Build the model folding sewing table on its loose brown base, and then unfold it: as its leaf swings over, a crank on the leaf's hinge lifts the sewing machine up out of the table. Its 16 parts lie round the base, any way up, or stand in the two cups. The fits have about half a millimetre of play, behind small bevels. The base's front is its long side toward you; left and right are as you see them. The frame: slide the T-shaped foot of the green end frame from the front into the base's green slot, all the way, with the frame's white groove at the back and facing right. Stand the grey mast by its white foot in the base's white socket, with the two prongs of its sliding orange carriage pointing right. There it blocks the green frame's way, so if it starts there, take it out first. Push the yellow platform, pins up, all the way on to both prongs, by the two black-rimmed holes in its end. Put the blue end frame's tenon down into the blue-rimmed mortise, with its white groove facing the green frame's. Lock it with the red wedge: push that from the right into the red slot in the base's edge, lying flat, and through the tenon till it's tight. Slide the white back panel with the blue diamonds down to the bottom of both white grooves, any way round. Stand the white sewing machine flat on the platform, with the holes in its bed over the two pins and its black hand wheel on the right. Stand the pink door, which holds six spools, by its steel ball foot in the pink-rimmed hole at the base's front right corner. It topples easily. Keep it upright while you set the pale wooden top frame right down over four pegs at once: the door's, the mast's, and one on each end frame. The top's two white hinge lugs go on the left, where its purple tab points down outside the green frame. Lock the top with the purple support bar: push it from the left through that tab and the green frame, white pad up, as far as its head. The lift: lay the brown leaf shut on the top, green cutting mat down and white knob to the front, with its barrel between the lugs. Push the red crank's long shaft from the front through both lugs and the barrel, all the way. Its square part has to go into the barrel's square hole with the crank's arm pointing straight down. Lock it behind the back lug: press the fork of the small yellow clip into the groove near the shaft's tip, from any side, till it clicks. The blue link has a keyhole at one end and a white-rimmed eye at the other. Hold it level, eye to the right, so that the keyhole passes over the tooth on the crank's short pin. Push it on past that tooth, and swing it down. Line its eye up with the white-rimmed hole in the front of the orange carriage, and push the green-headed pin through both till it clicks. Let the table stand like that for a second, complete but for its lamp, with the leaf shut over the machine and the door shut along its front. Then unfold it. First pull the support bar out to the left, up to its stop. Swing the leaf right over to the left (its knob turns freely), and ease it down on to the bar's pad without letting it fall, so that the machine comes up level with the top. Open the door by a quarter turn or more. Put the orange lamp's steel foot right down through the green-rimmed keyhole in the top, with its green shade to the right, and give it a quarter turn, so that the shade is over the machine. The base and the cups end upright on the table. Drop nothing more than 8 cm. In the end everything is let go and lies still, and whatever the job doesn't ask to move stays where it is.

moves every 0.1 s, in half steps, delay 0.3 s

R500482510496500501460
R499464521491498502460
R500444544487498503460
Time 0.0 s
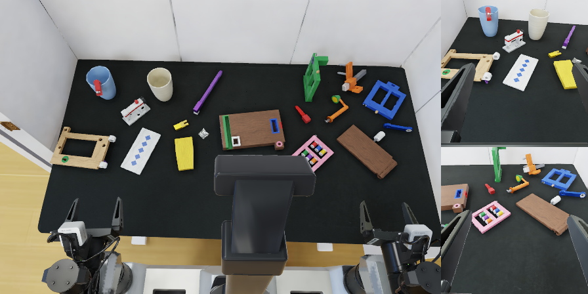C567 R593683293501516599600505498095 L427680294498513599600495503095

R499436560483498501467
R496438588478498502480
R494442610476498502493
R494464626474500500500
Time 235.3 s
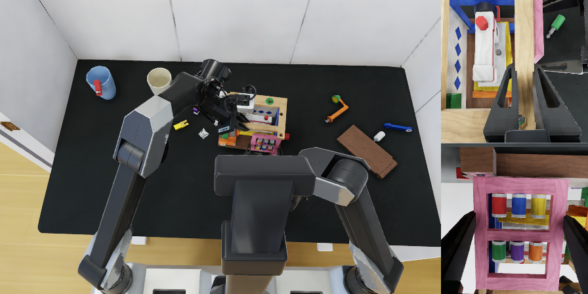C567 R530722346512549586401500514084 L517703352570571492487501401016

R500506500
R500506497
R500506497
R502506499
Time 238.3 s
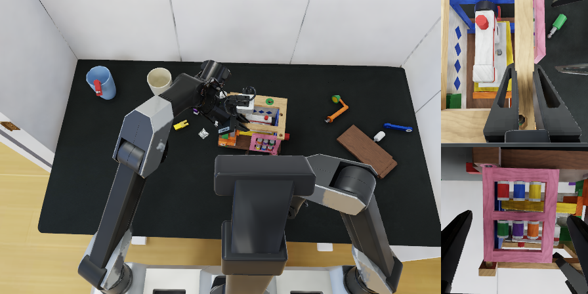C567 R529718338512550586401500514094 L517703352570570492487501401016

hold
L500506500
L500510500
L500508500
L500504500
hold
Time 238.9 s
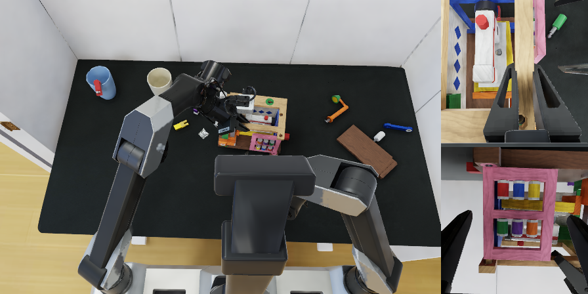C567 R529718338512550586401501514094 L517703352571570492487502401016

hold
hold
hold
L500502500499500498516
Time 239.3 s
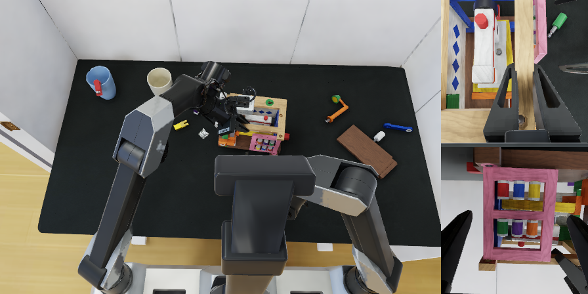C567 R529718338512550586401501514094 L517704352570571492487501401016

L500502500499500498516
L500500500500500500513
hold
hold
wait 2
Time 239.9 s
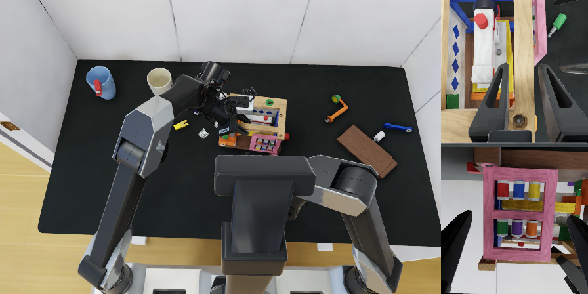C567 R529718338512550586401501514094 L517704352571570491487501401031

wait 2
L491492502
L484482503
L475474504
L469466507
L472466507
L477470506
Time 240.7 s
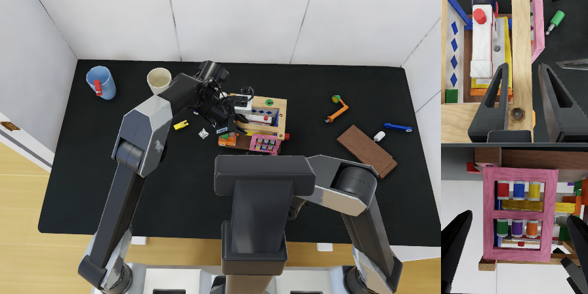C567 R529718338512550586401501514094 L514702352570571491486500401031

L487482503
L494492502
hold
hold
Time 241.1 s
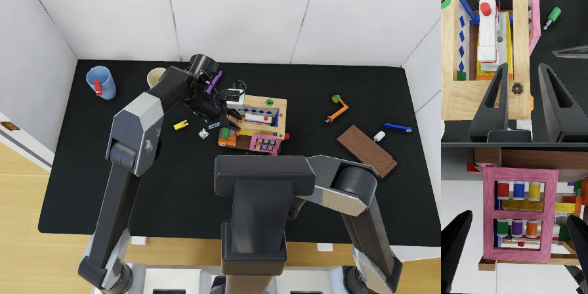C567 R529718337512550586401501514094 L510698353570571491487501401031

hold
L494496521504490502494
L486496540507480505494
L472472558515474506500
L465452565521472506500
L447442581523462510500
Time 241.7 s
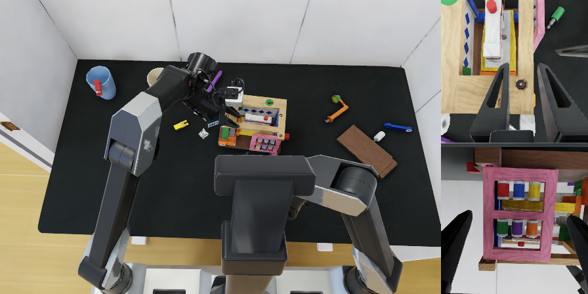C567 R529718337512550586401501514094 L508697358569572499496503400026

L434446590521452514500
L428492586508444514500
L432534575499440511500
L438582560489440509500
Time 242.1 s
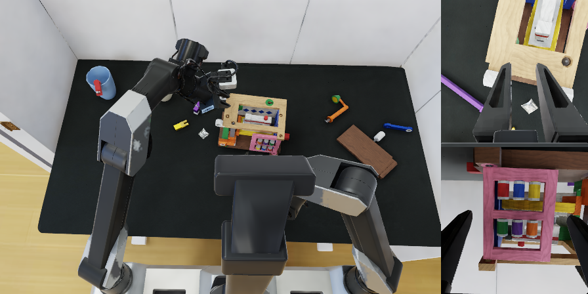C567 R529718337512550586401501514094 L499689372560576524519516403026

L445608550484442505500
L452624536484444500500
L457630530488444494500
L469614515493452488500
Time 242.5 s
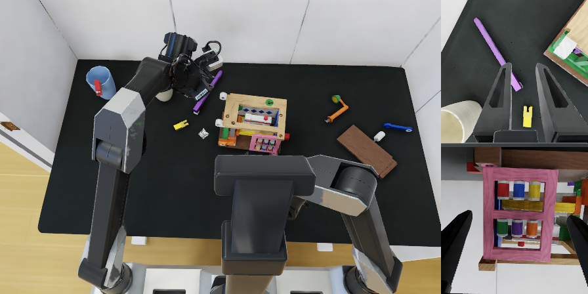C567 R529718337512550586401501514094 L485702387539580546563513423026

L478594508499462486500
L489566506501472486500
L498546510506480485500
L507534515507490489500
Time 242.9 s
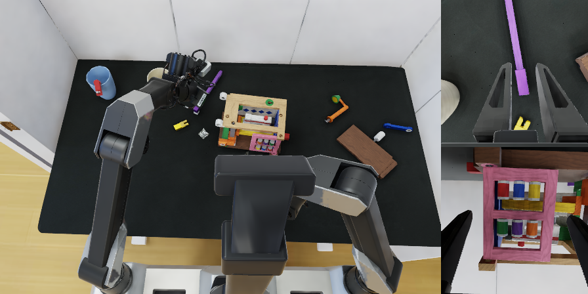C567 R529718337512550586401501514094 L480721392530578554585504447026

L513532516502496493500
L509522508
L505512503
hold
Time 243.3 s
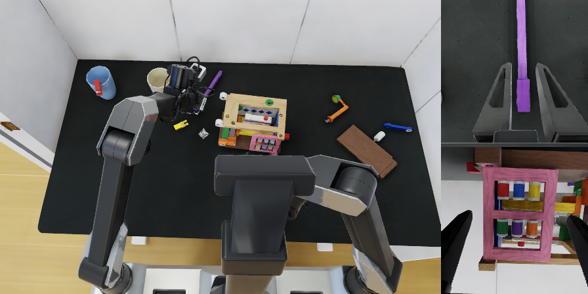C567 R529718337512550586401501514094 L481726394531574559589499454026

hold
hold
hold
hold
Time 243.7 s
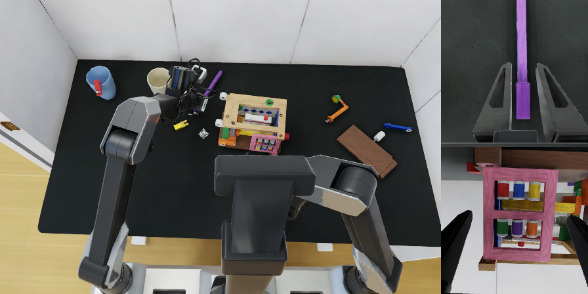C567 R529718337512550586401501514094 L481728395532574560589499454026

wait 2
L504514512
L509524521
L508530517
L506532511
L506526511
L506522508
L505520506
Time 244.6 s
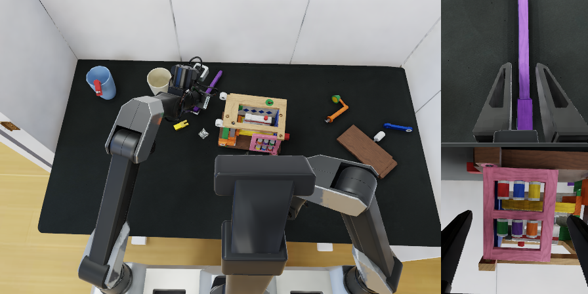C567 R529718337512550586401501514094 L483731399532573560589499454026

L504518505
L505516506
L505516506
L504514505
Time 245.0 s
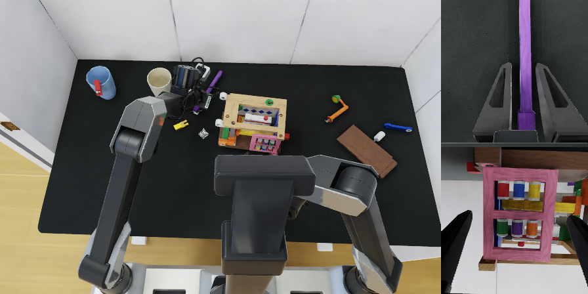C567 R529718337512550586401501514094 L484734401532573560589499454026

L503510500
L500506497
hold
hold
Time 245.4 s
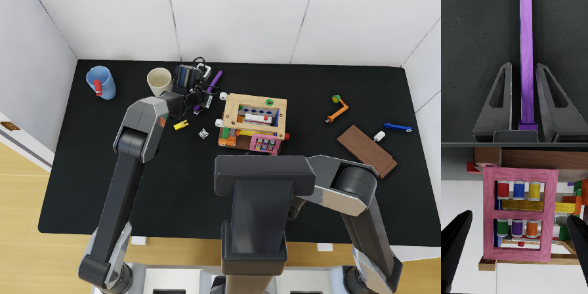C567 R529718337512550586401501514094 L484736402532574560589499454026

L500502497500500503474
L502502499500500503474
L502502499500500500488
L499502498500500500490
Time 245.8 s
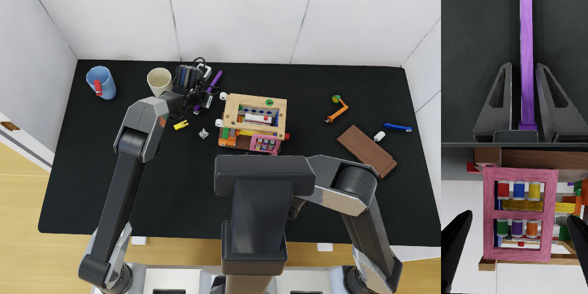C567 R529718337512550586401501514094 L484736402532574560589499454012

L499502498500500500490
L499502498500500500490
hold
hold
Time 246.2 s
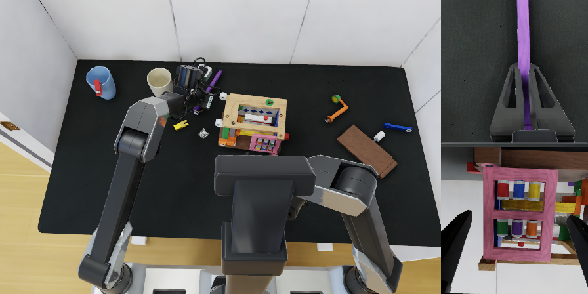C567 R529718337512550586401501514094 L485736402532574560589499454010

hold
hold
R493502508497502513460 L500482500
R487504516494504525460 L500464500
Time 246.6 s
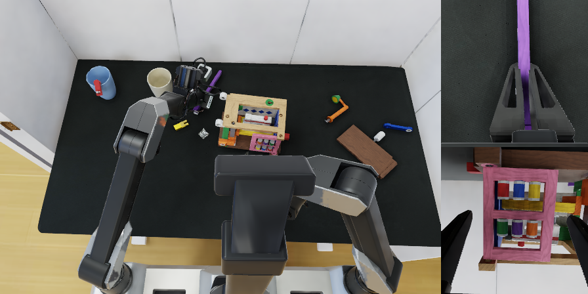C567 R529718337512550586401501514094 L485736402532574560589499454010

R472494520490506536460 L498434507503498500490
R459486520488506546469 L499406518509498498490
R438466509484502554482 L499374534520496496490
R428456499478500559493 L496356542526496497490
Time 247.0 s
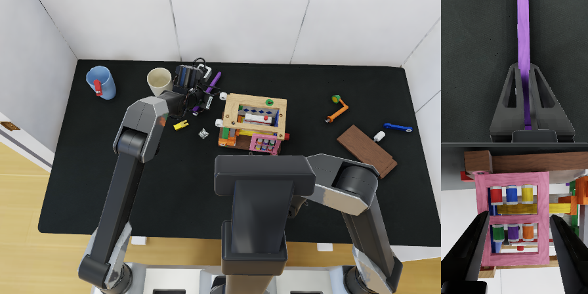C567 R527720339506556583402487516049 L484733400530576557589499454010

R426440488474498560500 L508342535529500495490
R428430481471498557500 L519334526531504493490
R438424471465498552500 L544342500525514490490
R447422466461498550500 L563350480521524488490
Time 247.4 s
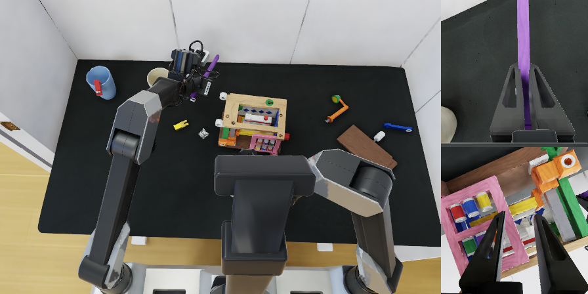C567 R512712338478568570418448524030 L484708407531567568590504456010

R468420467457502545500 L585382449513536484490
R482422468453506541500 L598408431506544482490
R500428472451512535500 L605444413499550483490
R512434477447516530500 L605470407496552483490
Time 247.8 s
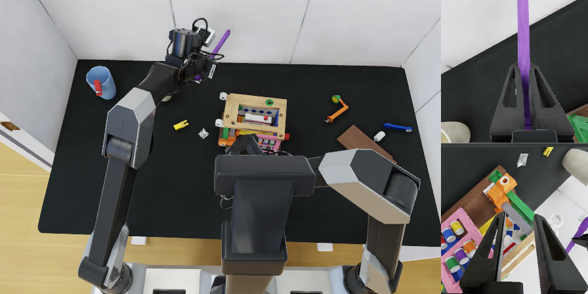C567 R502698329453575547439434544030 L497685400550557566579501439010

R526442484446520526500 L598490408499552480490
R533448494447524520500 L592502413502552477490
R540456501447528517500 L567498430506542479490
R540462509449532516500 L551488449512534480490
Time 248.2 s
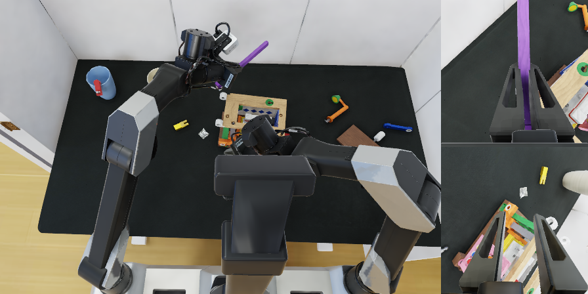C567 R504688324442577525457445571030 L516681384574551543555491417010

R544468516449536513500 L532474464515524483490
R543472522450538512500 L521466472510516487490
R542476530452540511500 L511468486507508492490
R543480534452542511500 L505478496506502495490
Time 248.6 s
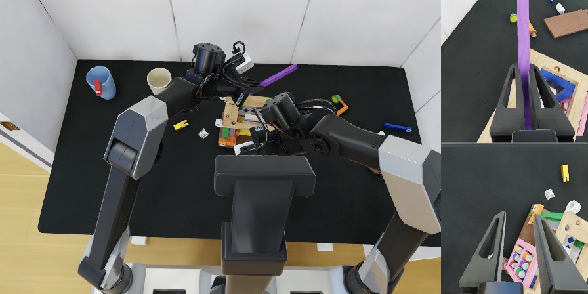C567 R512680323436577507480475595030 L527682372589539524530490405010

R543482540453544512500 L501484502
R544488544453544512500 L500486500
R543488550455546511500 L500486500
R542490556456546512500 L500486500
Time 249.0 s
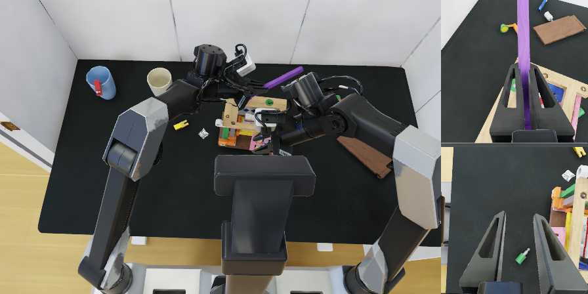C567 R520675328430572500510511599030 L528680370591536522527491404010

R543490560457546514500 L501488502
R546492563457548514500 L501494502
R548490569460548517500
R548490572461546519500
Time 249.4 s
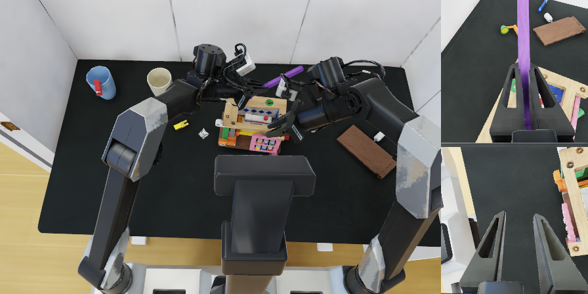C567 R528672337424564500538544581030 L528679370591535522527492404010

R552492577461546521500
R554494580461546521500
R554496580466544522500
R550494578470540524500
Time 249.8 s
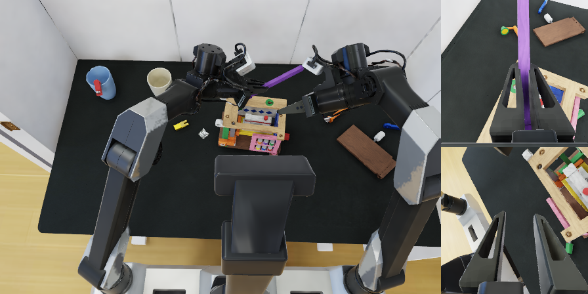C567 R538669352416553510552574542030 L528678371591535522527492404010

R537494565475530520500
R527498558481524518500
R506502542487514513500
R493508529493508508500
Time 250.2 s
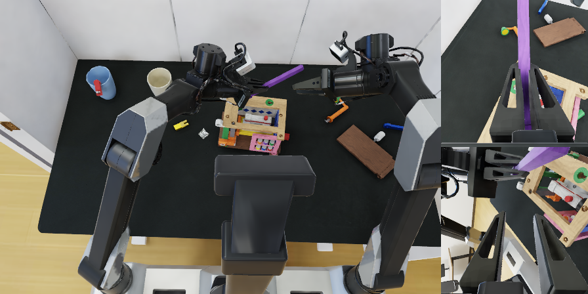C567 R546668364413544521547587513030 L528678371591535522527492404010

R490508516
R494504505
R497502500
hold
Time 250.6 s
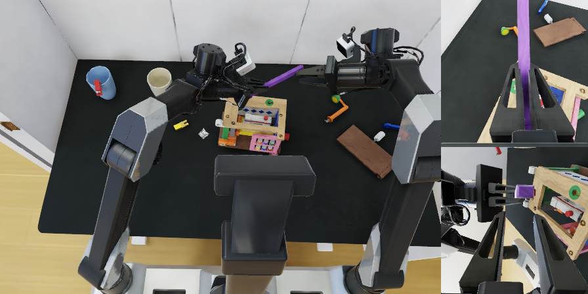C567 R547668371412540525542591504030 L528678371591535522527492404010

hold
hold
hold
hold
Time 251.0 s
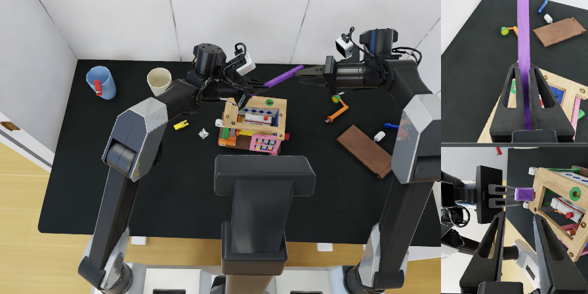C567 R547668371412539525542591504030 L528678371591535522527492404010

R484510505
R470516511
R472518507498498501500
R477516506
R481512505
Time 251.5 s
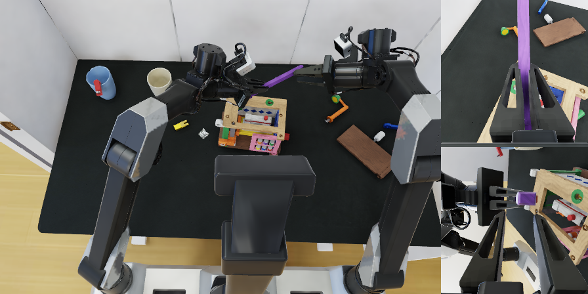C567 R543670372411539525541591504030 L528678371591535522527492404010

R480508504
R485508504
R488508504
R490508503
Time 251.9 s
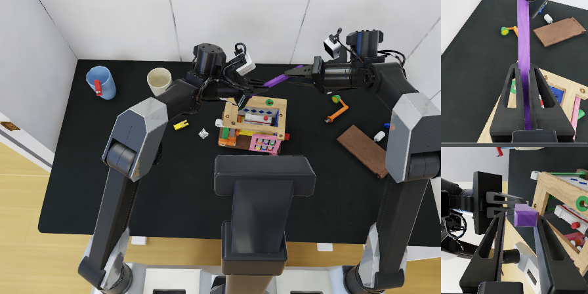C567 R540671373411538525540591503030 L528678371591535522527492404010

R487508503
R487506503
R491506502
R498504501
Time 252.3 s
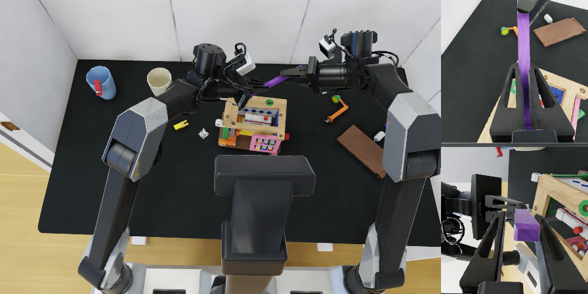C567 R537672374411538525540591504030 L528678371591535522527492404010

hold
hold
hold
R501500502500500500471
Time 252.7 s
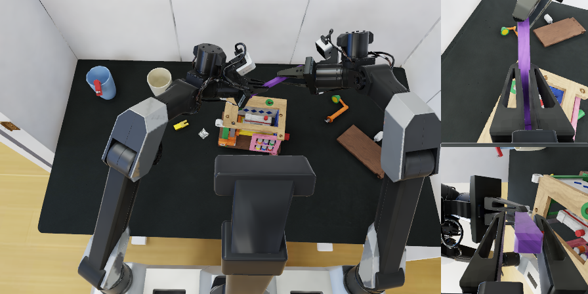C567 R536673374411538524540591504030 L528678371591535522527492404010

R501500502500500500471
R500500500500500500485
R500498500500500500487
R500498500500500500487
R500498500500500500487
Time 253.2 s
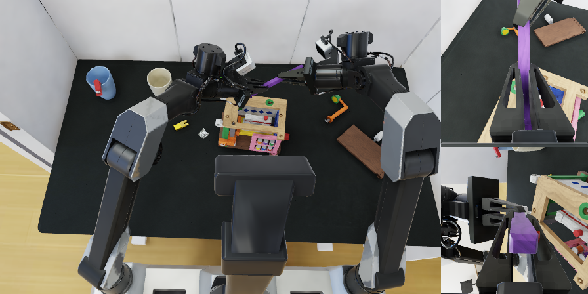C567 R536674374411539525541591503014 L528678371591535522527492404010

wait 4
L499500498500500500514
L500500497500500500514
L500500500500500500511
L498504501
L498506501
L498504501
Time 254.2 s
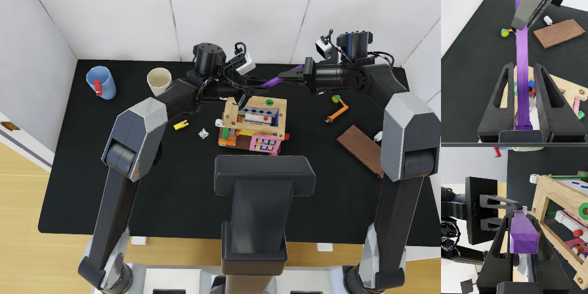C567 R536674374411539524541591503014 L528677370591534522526493404023

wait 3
L485498497
L472492494
L468486495
L472480497
L483486498
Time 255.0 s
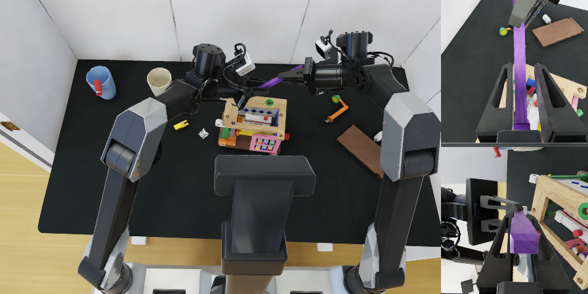C567 R536674374411539524541591503014 L526678369591535521526491404023

L486490499
L487492497
L485490497
L485488497
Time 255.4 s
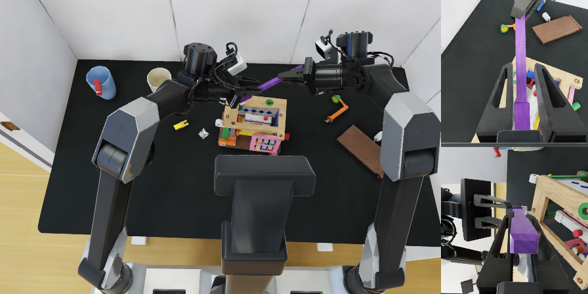C567 R536674374411539524541591503014 L523676369591535522526492404023

L483490498
L487492500
L493494501
L497496500
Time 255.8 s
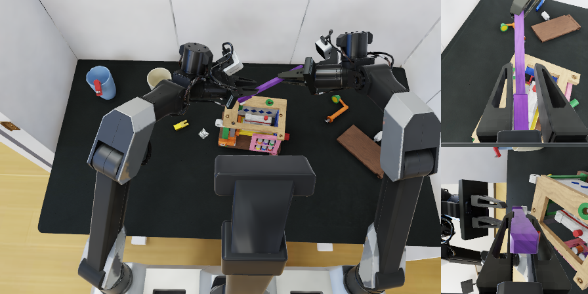C567 R536674374411539524541591503014 L520675368591535522526492404023

hold
hold
hold
hold
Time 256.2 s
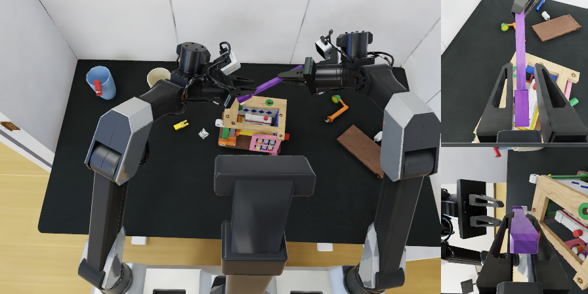C567 R536674374411539524541591503014 L519675368591535522526492404023

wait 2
R486510489507494497490 L482504497492494506507
R472518479513488494490 L465510495483488511507
R457528447507482489490 L439512488470480517500
R453534422497482484490 L422514480464474519500
R452530392489480480490 L404512467459468523500
R455526377487478477490 L391510454455464526500
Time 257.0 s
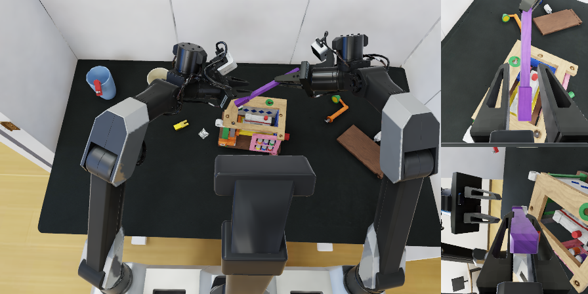C567 R532677370412542522545589511014 L513677367587544524534483408029

R460516368491474479490 L384502439456464528500
R465510364496470483490 L382494431457464527500
R462498366508464491490 L387490421459466525500
R455488372518456501490 L391486416462466526500
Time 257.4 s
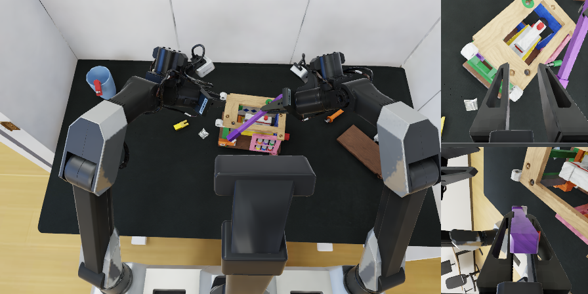C567 R523683345418558504558581513014 L489682357568570524563463431029

R448478401533456515490 L402486414463470525500
R446474430540458527490 L412486414466472522500
R449472456544462532490 L432496426474476519500
R452474472545466533490 L448504432478480518500
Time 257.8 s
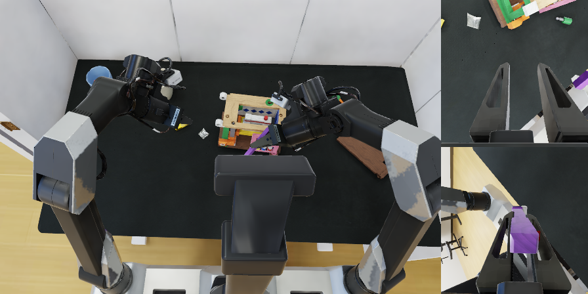C567 R514680323417555490547577543014 L469681340549586515582461459029

R455476485546470535490 L474516455486488511500
R457478491546474535490 L493524475491494505500
R459484497548476534490 L500518490
R463488499550478534490 L499508496
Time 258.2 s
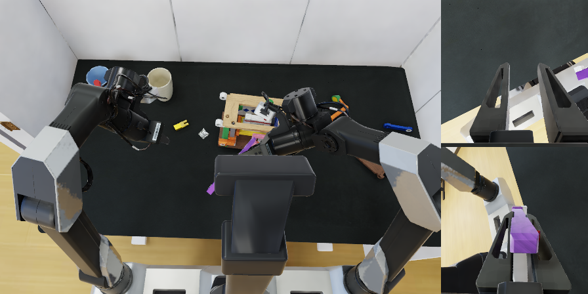C567 R506674319410540486519567572014 L460682330539592508590465474029

R468494502552482533490
R471496505552482533490
R476504509552484530490
R481512515555490527490
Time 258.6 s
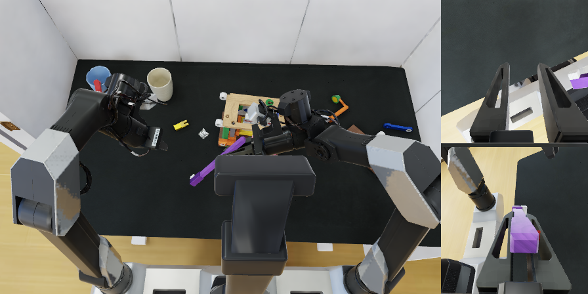C567 R498670319404523484493537593014 L460684328538592507590464475029

R484524515556492524490
R486530514556494524490
R490544516558498520490
R493556516561500518490
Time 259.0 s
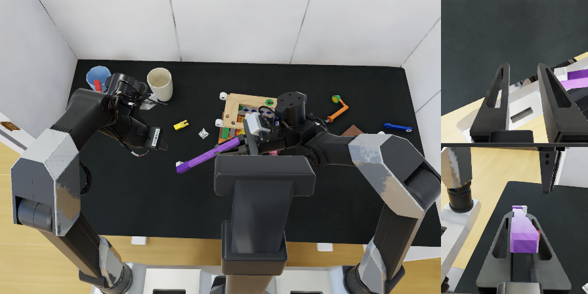C567 R494670321402510481480493598014 L460684328538592507590465476029

R495564509555502514490
R497568505552504510490
R495558491543502506490
R495544481537500504490
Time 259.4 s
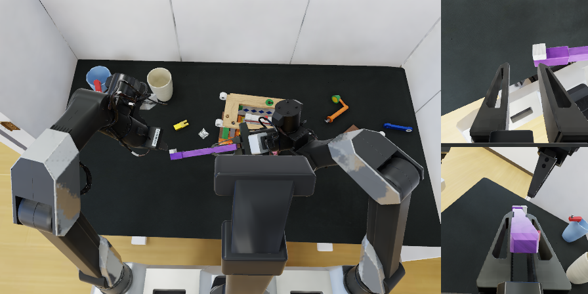C567 R492678324401503484484449585014 L460684328538592507590465476029

R495524478528498506490
R496512475519496505490
R496506485511498504490
R498502494
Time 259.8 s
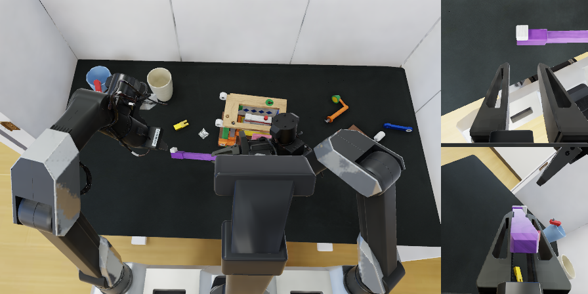C567 R492688321401504485487427567014 L460684328538592507590465476029

hold
hold
hold
L508516501
